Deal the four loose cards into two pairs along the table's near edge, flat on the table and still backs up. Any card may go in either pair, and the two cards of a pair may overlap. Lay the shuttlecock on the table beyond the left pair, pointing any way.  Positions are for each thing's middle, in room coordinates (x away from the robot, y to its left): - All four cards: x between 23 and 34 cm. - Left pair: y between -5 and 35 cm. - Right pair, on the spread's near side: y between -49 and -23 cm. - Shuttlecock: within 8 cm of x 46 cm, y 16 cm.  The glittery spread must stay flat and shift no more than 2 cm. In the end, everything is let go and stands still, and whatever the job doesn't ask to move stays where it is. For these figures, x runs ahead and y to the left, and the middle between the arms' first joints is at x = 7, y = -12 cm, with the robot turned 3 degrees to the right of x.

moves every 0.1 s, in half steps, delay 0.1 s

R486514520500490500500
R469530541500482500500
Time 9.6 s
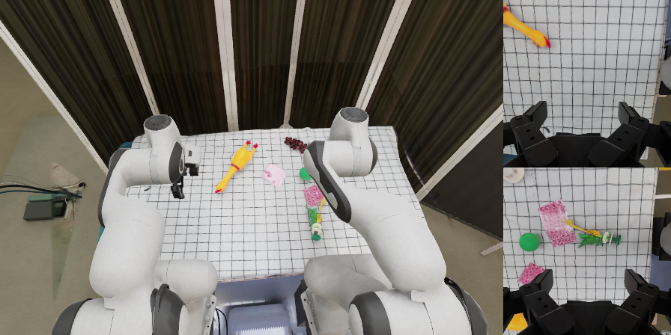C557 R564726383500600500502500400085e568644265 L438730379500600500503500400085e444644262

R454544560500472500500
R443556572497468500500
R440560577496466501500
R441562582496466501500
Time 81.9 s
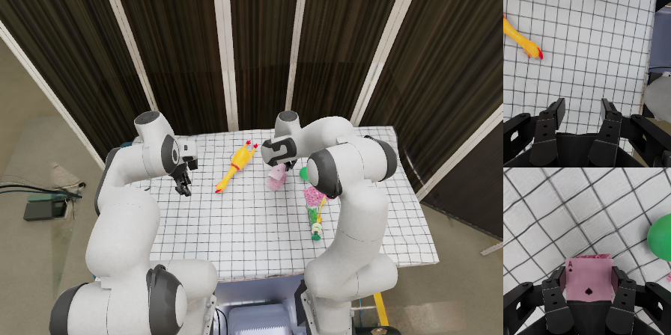C557 R532787437500600499585499447052e559652350 L443732379518598489517486403042e442640270

R485420471501542499490 L536522532462466467500
R477422462501544499490 L539522532462466467500
R471422456501546499490 L541522534464464465500
R465426446501546499490 L542524532464464465500
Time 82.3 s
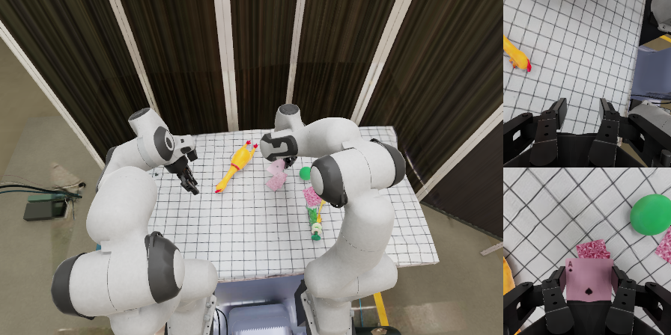C557 R530775434499600499575500433052e559646341 L449735381537590478528467410040e440637283

R462428440501548499490 L542524532464466465500
R459434432500548497490 L543524534464466465500
R457438428500548497490 L543524537464468468500
R469458447503536497490 L529518530472476477500
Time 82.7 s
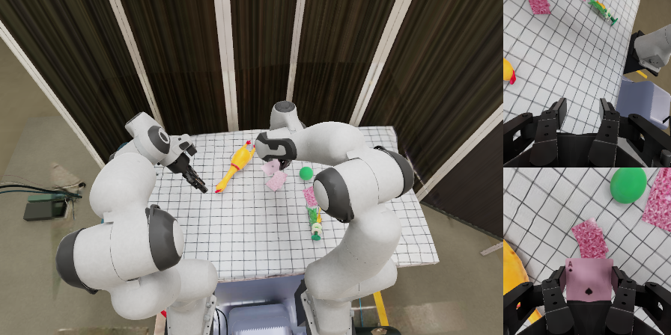C557 R524765426499600498559499419052e559641331 L455739384557578473535448422040e439635295

R466464444503536497490 L529518530473478476500
R464466438501538499490 L534518532472474474500
R470476452501532499490 L527512527476478479500
R465474446503534500490 L528518529474478477500
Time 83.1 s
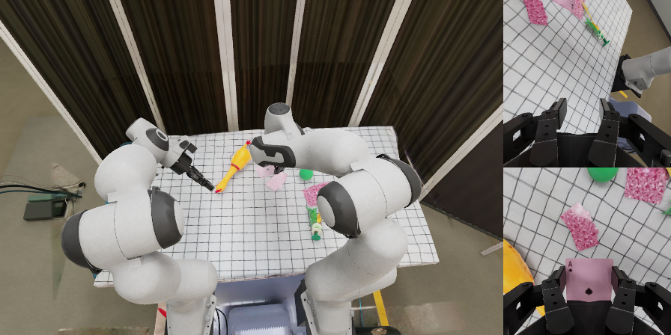C557 R519759418500600498546499411052e559638322 L461741386569567472536435433040e438636304

R460472440503538500490 L532520530472474474500
R456472432501544499490 L539522532469470468500
R453472426503546497490 L541528534467468465500
R457476434503548497490 L539530535467468465500
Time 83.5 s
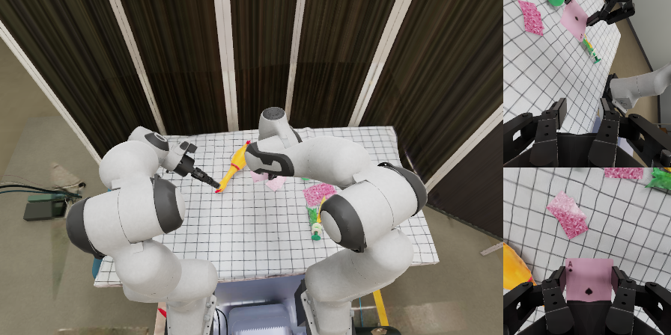C557 R514755409500600498531498405052e559637315 L466744389580554475535423446040e437637312

R462480440504548499490 L538530533464468465500
R477486462503536500490 L534530532464468465500
R487492479503524500490 L532528530464466465500
R495496494503514500490 L528526529467466465500
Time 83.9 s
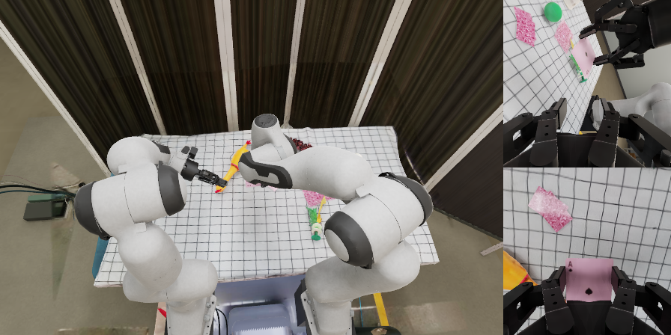C557 R509753400500600499514499401052e560636308 L473747392591536481528411464040e436639323

R496498501503510500490 L524524527468468467500
R494498502503508500490 L514518519475474474500
R493498504503508500490 L510516518476476476500
R493498504503508500490 L507512517479478476500
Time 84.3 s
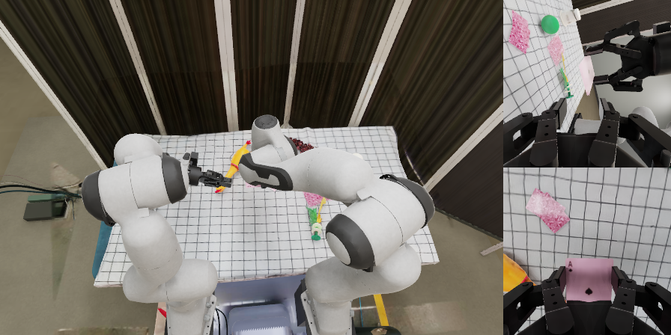C557 R509753400500600499512499401052e560636307 L478750395597521490518404480040e436642331

R493498504503508500490 L509510516479478476500
R493498504503508500490 L505510514483482481500
R493496504503508500490 L506510513481480479500
R493496504 L508510515480478478500
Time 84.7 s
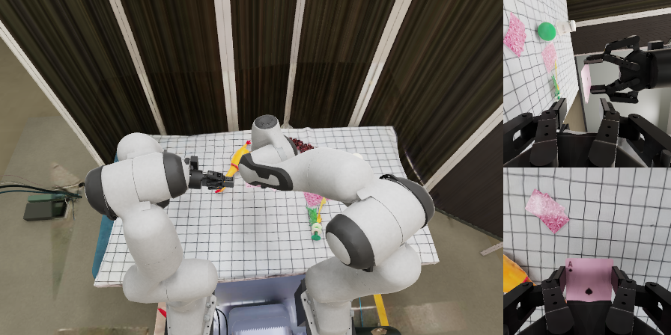C557 R509753399500600499510499401052e560636307 L480751396599511498511401489040e435644335

R493498504 L508510515479478476500
R493498504 L504510510483484483500
R493498504 L500508508488490489500
R493498504 L497504508493494493500
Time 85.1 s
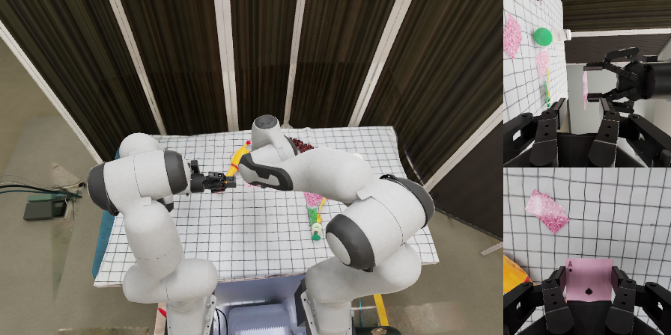C557 R509753399500600499509499400052e560636307 L482752397600503505503400497040e435646338

R493498504 L495500510495494494500
R494498505 L495500507495496494500
R495498507 L495500507495496494500
R500498508 L495502507496496496500
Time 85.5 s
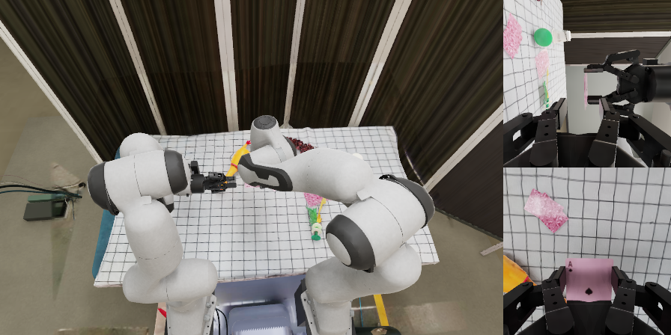C557 R508753399500600499508499400052e560636307 L482752397600502506502400498040e435646339

R500500508 L495502507496496496500
R500500508 L495502507496496496500
R500500508 L495502507496496496500
R500500508 L495502507496496496500
R500500508 L495502507496496496500
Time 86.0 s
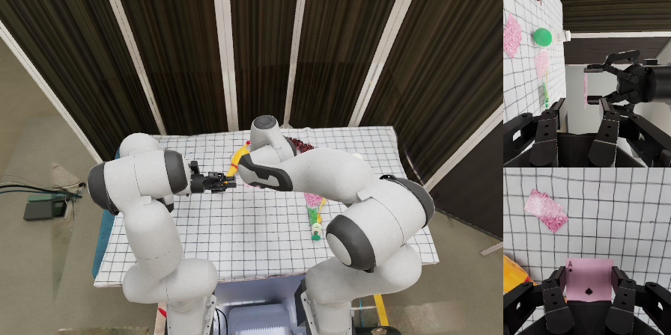C557 R508752399500600499507499400052e560636307 L482752397600502506502400499040e435646339

R501500507 L497504505496496496500
R500500506 L498504504
R501502504 L500504503
hold
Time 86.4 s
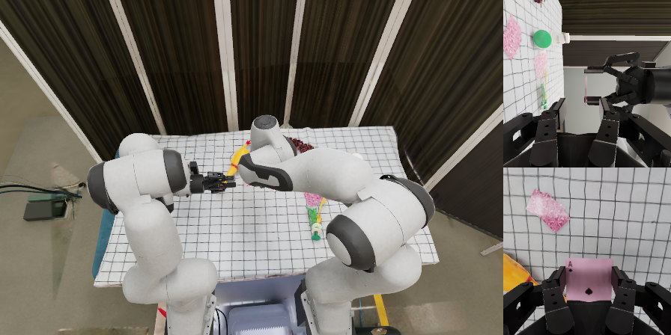C557 R508752400500600500508500400052e560636307 L481752398600500508500400500040e434647339

hold
hold
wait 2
L520496501
L538492501
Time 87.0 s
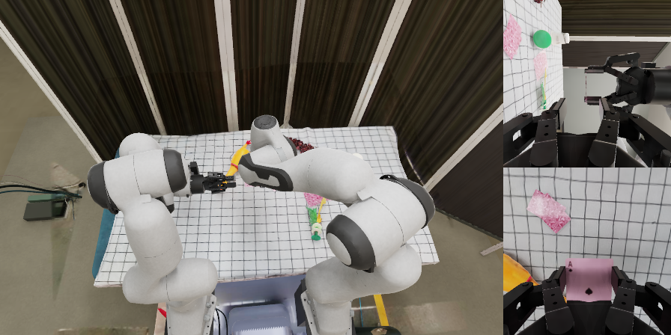C557 R508752400500600500508500400052e560636307 L481752398600500508500400500040e434647340

L544492501
L547496498
L543500497
L539504495501500507500
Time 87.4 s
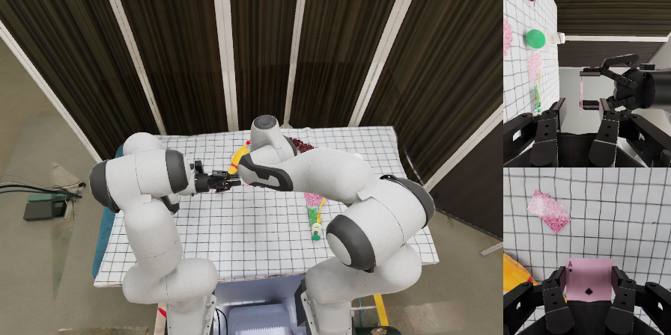C557 R508752400500600500508500400052e560636307 L487751399600497508497400500040e435647340

L536506495501500507500
L527506494501500507500
L524506494501500507500
L523508496501500510500
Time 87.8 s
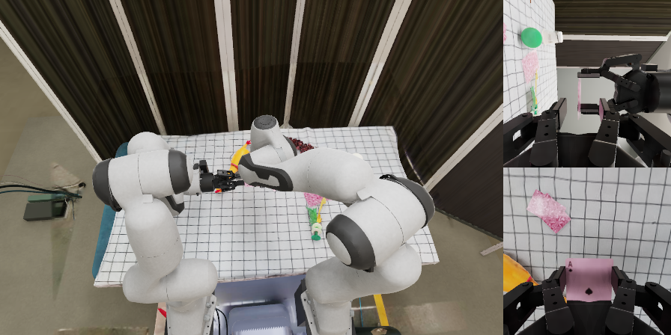C557 R508753400500600500508500400052e560636307 L491751399600496508496400500040e436647340

L523508496501500510500
L526508496501500510500
L522506494501500507500
L516506494501500507500
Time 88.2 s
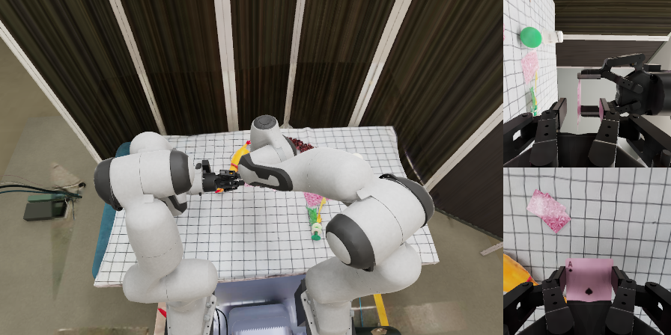C557 R508753400500600500508500400052e560636307 L493751400600496508496400500040e437647340

L510506494500500508500
L507506493501498510500
L506506495501498510500
L506506492500498508500
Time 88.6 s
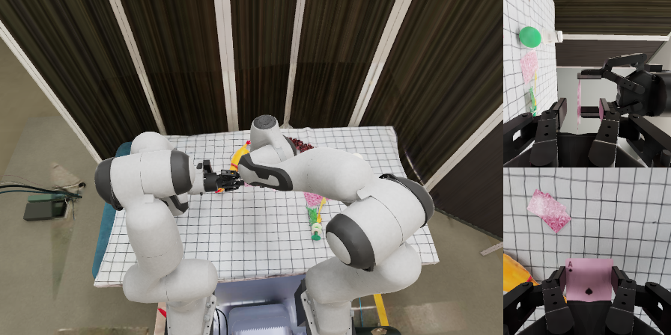C557 R508753400500600500508500400052e560636307 L494751400600496508496400500040e438647340

L506504492501500507500
L506504492501500507500
L507504493502500509500
L507504493502500509500
L507504493502500509500
L507504493502500509500
L507504493502500509500
L506500492501500507500
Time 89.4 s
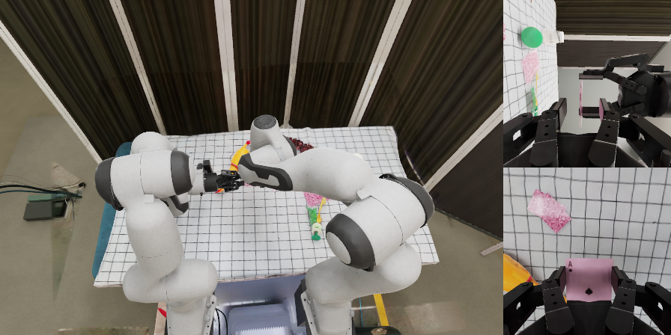C557 R508753400500600500508500400052e560636307 L494752400600498508498400501040e438647340

L503498495
L499496496
L496498498
L496500498
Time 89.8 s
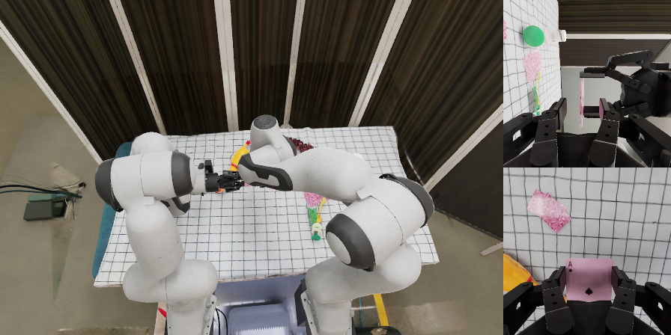C557 R508753400500600500508500400052e560636307 L495752399600500507500400500040e438646339

L496500498
L494500500
L496498498
L497498500
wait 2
L499502501500500500488
L497506503500500500488
L497506503500500500478
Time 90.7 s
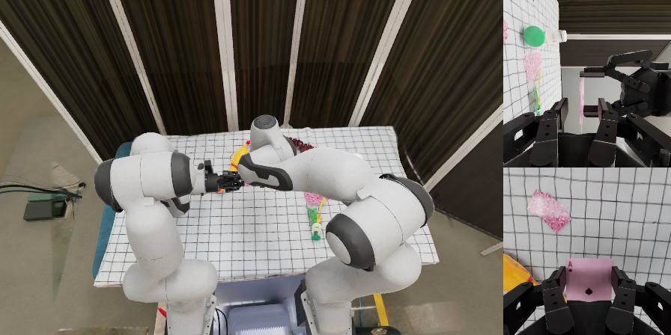C557 R508753400500600500508500400052e560636307 L495752399600500508500400500037e438646338

L497506503500500500487
L498506504500500500488
L500506503
L500506503
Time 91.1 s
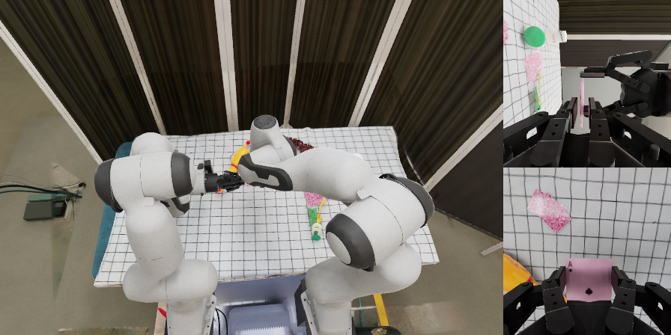C557 R508753400500600500508500400052e560636307 L495752399600500508500400500015e438646338

L500506503
L500506503
L500506503
L500506503
L500506503
L500506503
L500504503
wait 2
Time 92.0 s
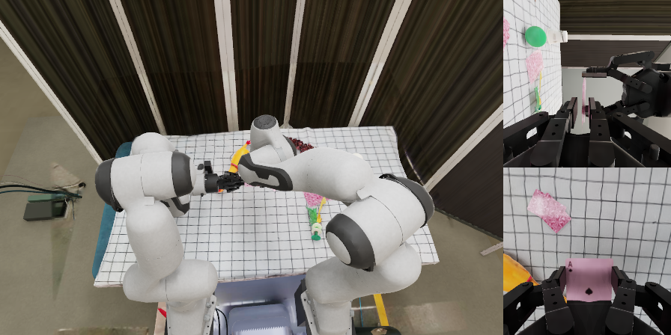C557 R508753400500600500508500400052e560636307 L495752399600500508500400500015e439646339

hold
hold
hold
hold
hold
